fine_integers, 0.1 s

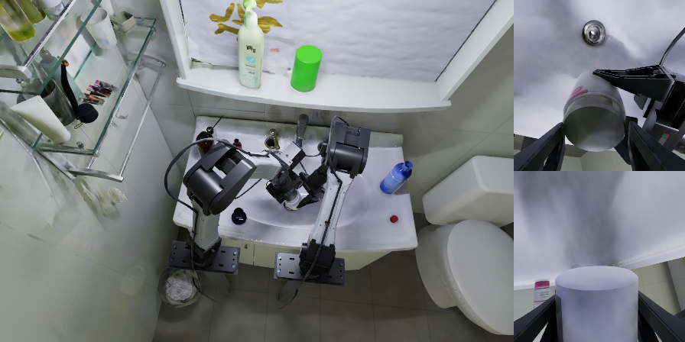R 256 -117 54, -48 62 -62, -84 -54 11, 62. L 249 -88 118, 9 -33 -94, 71 -65 29, 57. Camera -174 -3 1031, 48 3 -88, 10 -100 2
25587,-11727,5370,-22242,12952,11493,6158,24861,-8810,11836,25761,10922,-644,5662

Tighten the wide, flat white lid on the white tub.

25404,-11500,5643,-22008,12973,11741,2028,24442,-8595,11422,25916,11027,-836,5036
